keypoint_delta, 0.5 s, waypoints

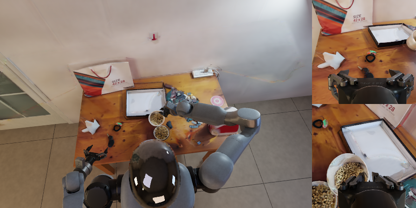R -3 1200 621, -50 78 38, 39 -19 90, 19. L -385 1141 345, 15 59 80, 99 -3 -17, 102. Camera 1303, -2 87 49, 100 3 0

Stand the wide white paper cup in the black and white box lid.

R497505502503500503499502495
